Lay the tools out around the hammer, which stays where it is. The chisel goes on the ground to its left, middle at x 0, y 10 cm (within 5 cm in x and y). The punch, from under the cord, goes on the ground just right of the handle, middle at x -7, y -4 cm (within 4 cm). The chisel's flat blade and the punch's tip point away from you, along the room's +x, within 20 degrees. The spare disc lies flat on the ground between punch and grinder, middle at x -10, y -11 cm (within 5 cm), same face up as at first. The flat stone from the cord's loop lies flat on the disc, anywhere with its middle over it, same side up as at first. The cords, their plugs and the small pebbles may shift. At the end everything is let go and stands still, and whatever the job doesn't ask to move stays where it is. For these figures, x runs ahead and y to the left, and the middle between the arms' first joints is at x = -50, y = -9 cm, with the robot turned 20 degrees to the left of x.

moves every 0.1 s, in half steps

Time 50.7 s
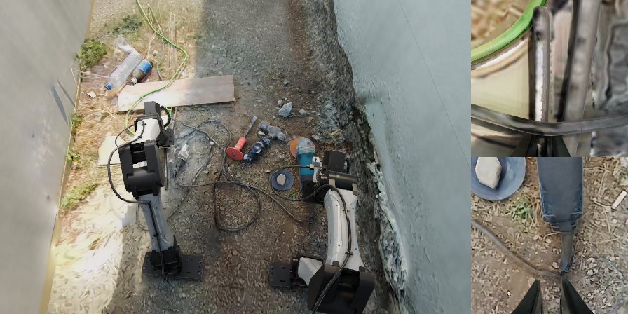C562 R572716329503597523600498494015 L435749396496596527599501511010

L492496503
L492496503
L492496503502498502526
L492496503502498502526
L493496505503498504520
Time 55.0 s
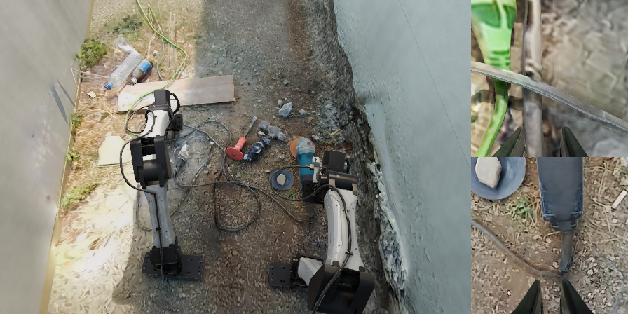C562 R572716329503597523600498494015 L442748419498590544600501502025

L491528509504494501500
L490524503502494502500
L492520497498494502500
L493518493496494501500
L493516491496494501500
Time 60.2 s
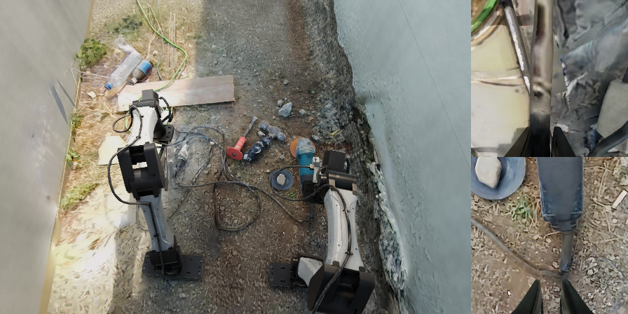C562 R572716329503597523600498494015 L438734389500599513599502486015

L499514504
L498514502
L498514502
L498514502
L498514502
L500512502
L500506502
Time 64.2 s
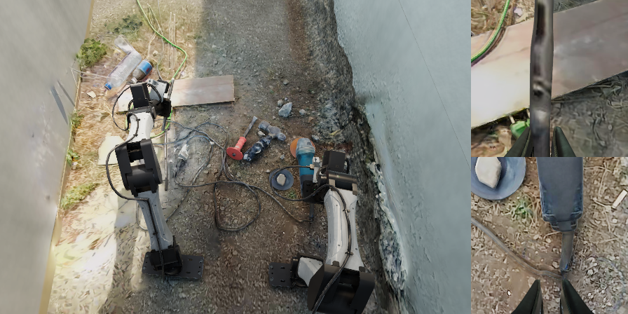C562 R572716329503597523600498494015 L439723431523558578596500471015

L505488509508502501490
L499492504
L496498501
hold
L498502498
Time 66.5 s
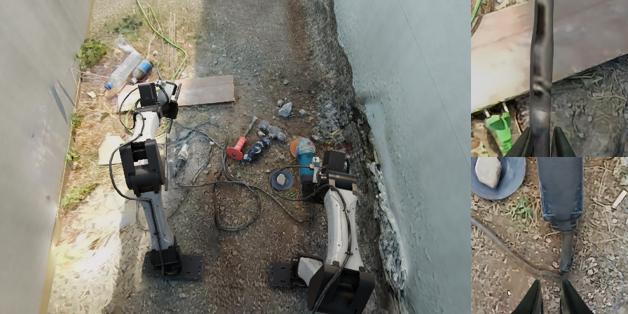C562 R572716329503597523600498494015 L447725427524566571595499469015

L606426435472508516490
L609430428474506516490
L612448418474504516490
L614472409472502514490
L614488409472500514490
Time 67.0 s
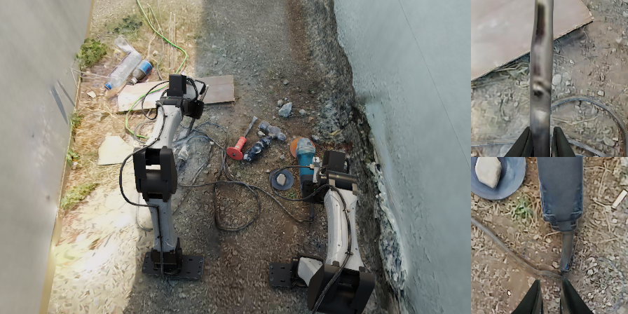C562 R572716329503597523600498494015 L474715416525577559592502460015

L612500407470498514490
L610506406470496514490
L606504406472494514490
L605496411478494513490
L603488417485492510490
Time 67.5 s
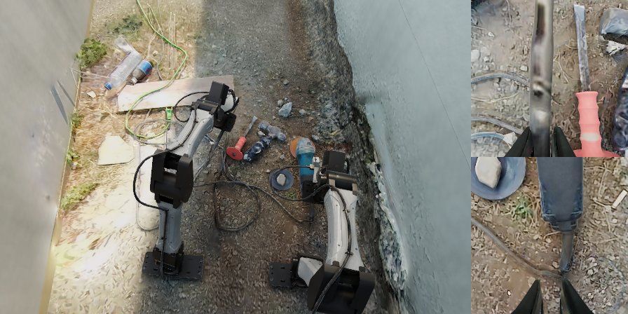C562 R572716329503597523600498494015 L501719400522587545589501455015

L602480423493490509490
L601478429497488507490
L601476431499488506490
L600478433499488506490
L600480437501488506490
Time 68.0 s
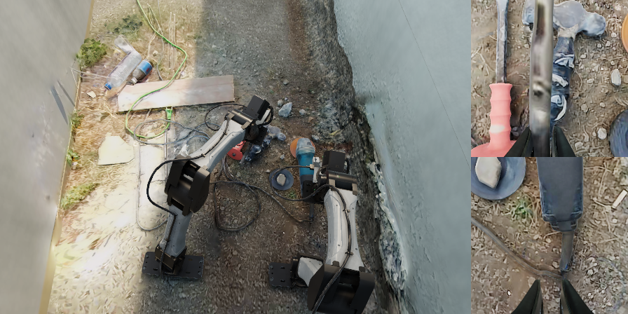C562 R572716329503597523600498494015 L528717385522588542589500454015

L584510450497486507490
L567548458491486511490
L529588476486486516490
L504606487484488518490
L488604498486490518490
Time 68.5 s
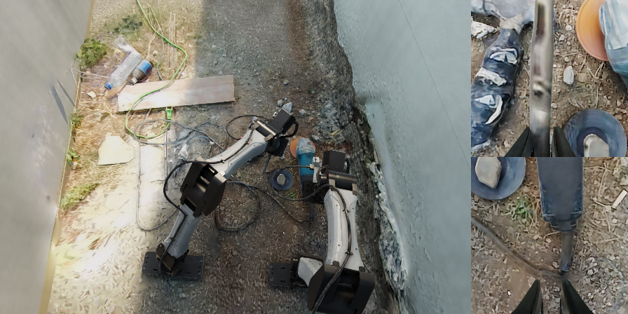C562 R572716329503597523600498494015 L543725377520590539590499456015

L482604503488492516490
L484600504490494514490
L484596504490496514490
L484582502490496514490
L482570503491496511490
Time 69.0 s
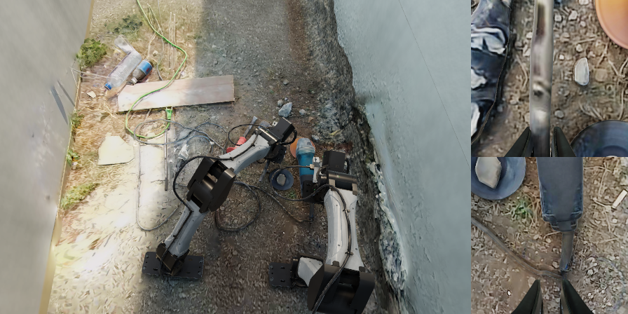C562 R572716329503597523600498494015 L543740378516592534590500457015

L480564499491496511490
L479564497489496510490
L479566495490496512490
L479570493488496512490
L477554493490496512490
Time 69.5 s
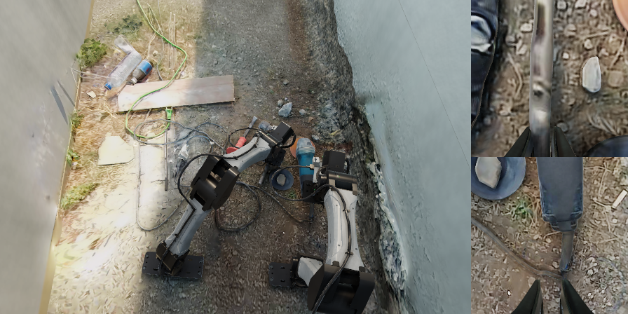C562 R572716329503597523600498494015 L543747378515593532590500457015

L477536493490496512490
L477524493491496509514
L477520495493496509511
L477520493493498511509
L477520493493498511500
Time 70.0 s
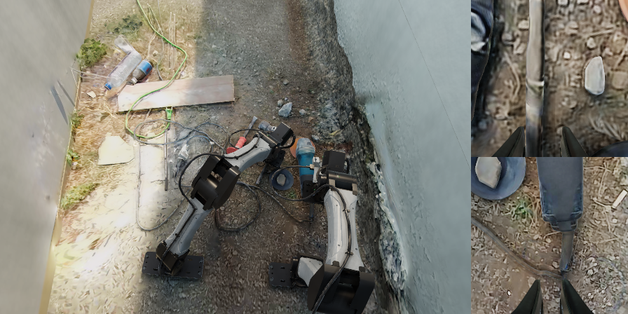C562 R572716329503597523600498494015 L543748378515594532590500457026

L477520491491498511500
L475522491491498511500
L477520491493498511500
L481518493493498509500
L487516494495498509500
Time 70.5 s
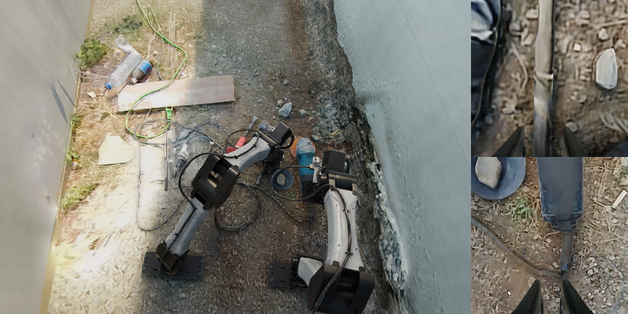C562 R572716329503597523600498494015 L541750377513595530591501458026

L492512497497500507500
L496504501
hold
L501496504
L502496502
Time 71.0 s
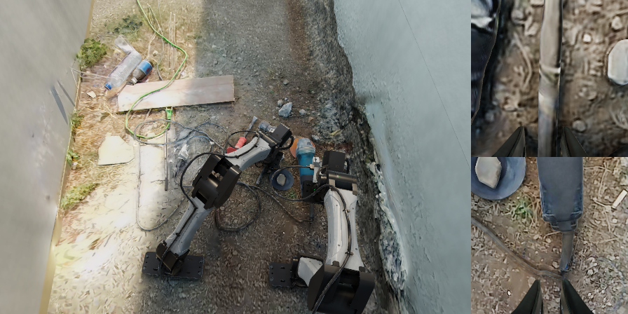C562 R572716329503597523600498494015 L540751377510595528591503458025

L502496502
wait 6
L502480502
L502464502
L502432500
L497408496
L491388491
L484374488
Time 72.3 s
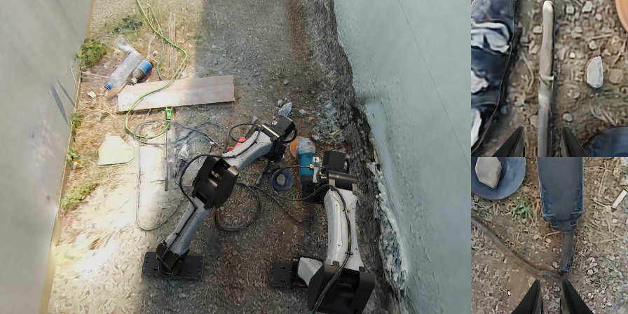C562 R572716329503597523600498494015 L542740379511595529591502458026

L469384482504502499500
L456398478508504497500
L444420476511506494500
L443438480513506494500
L446450487519508491500
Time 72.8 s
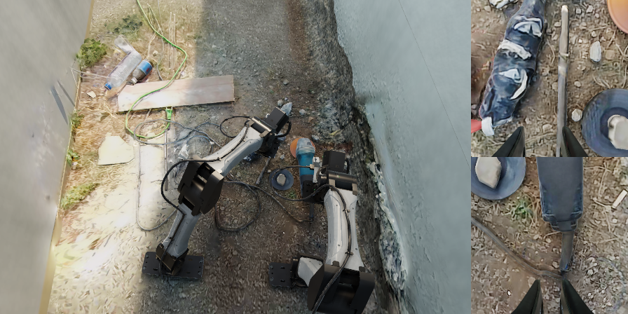C562 R572716329503597523600498494015 L533725375513593533590503457026

L451450495523510489500
L453446497524510486500
L456438500528510484500
L466442501526510484500
L474450500522512485500
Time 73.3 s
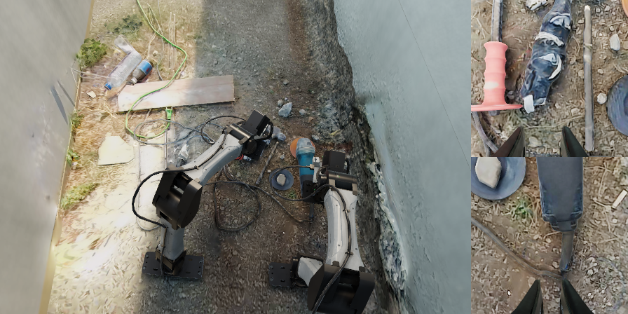C562 R572716329503597523600498494015 L521718373518588543589504455025

L492464501516510488500
L502478500511508490500
L510484499505506493500
L510486497503506493500
L507488495503504493500
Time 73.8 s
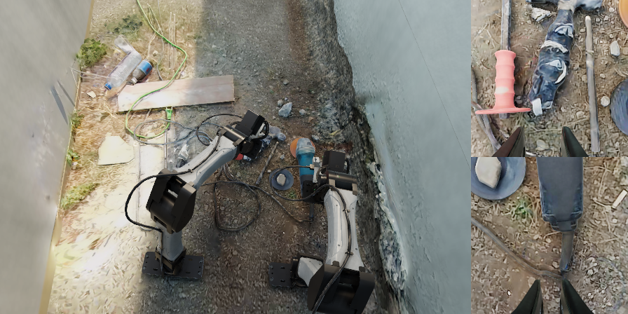C562 R572716329503597523600498494015 L520716374520586547588505453025

L507488495503504493500
L505488495503504493500
L503488495
L504492497
hold
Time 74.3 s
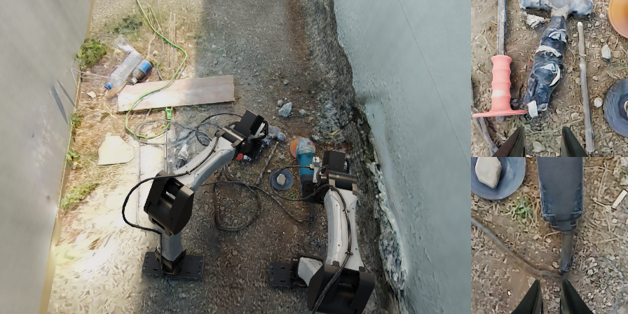C562 R572716329503597523600498494015 L520714374524585548587503451025

hold
L498504498
L498504500
hold
hold
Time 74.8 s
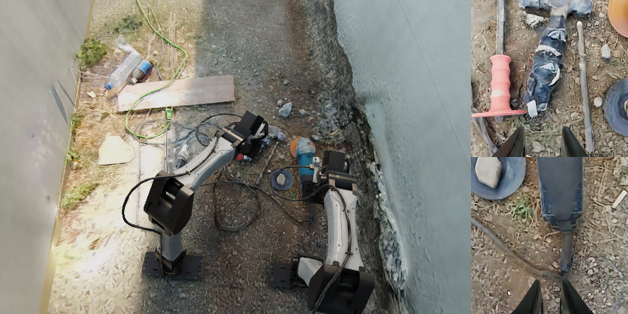C562 R572716329503597523600498494015 L520715373524585548587503451025

hold
hold
hold
hold
hold
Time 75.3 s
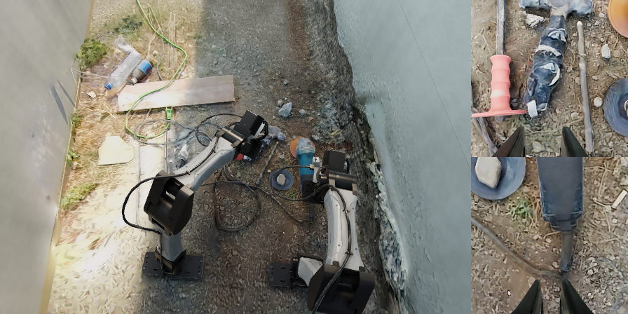C562 R572716329503597523600498494015 L520715373524585548587503451025

hold
hold
hold
hold
hold
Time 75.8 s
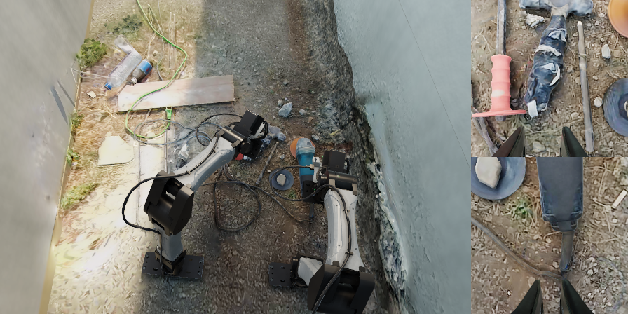C562 R572716329503597523600498494015 L520715373524585548587503451025

done
